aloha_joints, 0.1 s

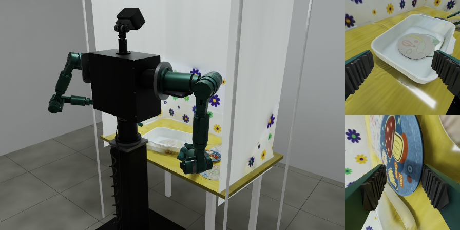R joints 94 -94 46 69 -53 -44 -15, 399 -164 40, 78 20 -59, -58 -14 -81, 46. L joints 106 62 -70 -108 -33 22 14, 352 324 158, 60 -62 -50, -72 -69 0, 80. Camera -992 -1085 917, 72 60 -34, 64 -77 0
[1.853, 1.075, -1.226, -1.881, -0.571, 0.388, 0.238, 1.00, 1.644, -1.638, 0.810, 1.213, -0.924, -0.775, -0.265, 0.57]

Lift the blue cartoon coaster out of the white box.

[1.853, 1.075, -1.226, -1.881, -0.571, 0.388, 0.238, 1.00, 1.617, -1.638, 0.808, 1.235, -0.931, -0.784, -0.268, 0.57]
